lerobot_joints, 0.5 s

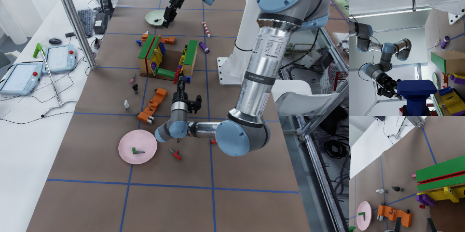R joints 34 -56 116 -71 95 97, 479 -35 315, 46 48 -75, -24 -75 -62, 40. L joints -44 -105 -66 -247 -117 60, 377 326 254, -2 -100 5, 8 -5 -100, 26. Camera 377 1112 1026, 3 -58 -82, -100 -4 0
{"right_j1.pos": 33.8, "right_j2.pos": -56.2, "right_j3.pos": 115.6, "right_j4.pos": -71.3, "right_j5.pos": 94.9, "right_j6.pos": 96.6, "right_grip.pos": 46, "left_j1.pos": -43.9, "left_j2.pos": -105.3, "left_j3.pos": -66.3, "left_j4.pos": -246.6, "left_j5.pos": -117.2, "left_j6.pos": 60.2, "left_grip.pos": 30}

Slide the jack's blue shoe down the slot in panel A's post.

{"right_j1.pos": 38.0, "right_j2.pos": -49.5, "right_j3.pos": 108.7, "right_j4.pos": -83.0, "right_j5.pos": 105.5, "right_j6.pos": 89.4, "right_grip.pos": 46, "left_j1.pos": -43.9, "left_j2.pos": -105.4, "left_j3.pos": -65.8, "left_j4.pos": -247.0, "left_j5.pos": -117.2, "left_j6.pos": 60.3, "left_grip.pos": 0}
